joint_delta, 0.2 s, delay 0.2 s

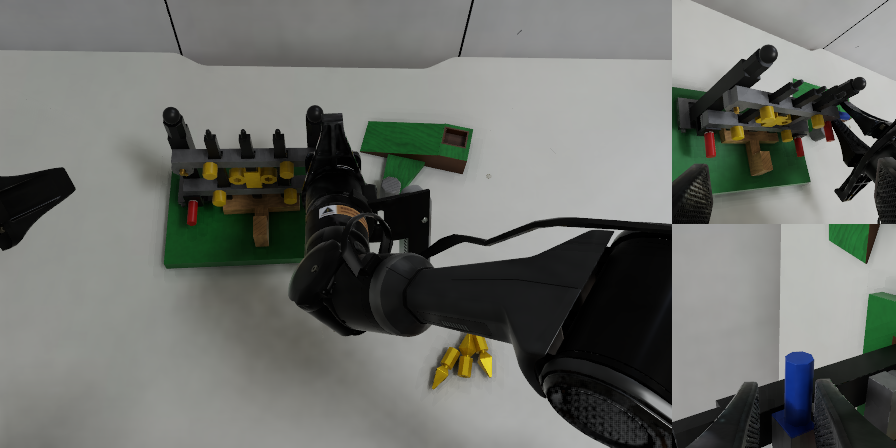R joints 55 120 -64 80 -47 44, 395 -9 123, 88 4 -47, -47 -2 -88, 22. L joints 29 62 -25 -81 58 66, 274 237 250, 71 -55 -44, -16 -73 66, 68. Camera 11 -14 700, 47 0 -89, 1 -100 0

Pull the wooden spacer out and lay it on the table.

R546430594489464485501 L500500500500500500501
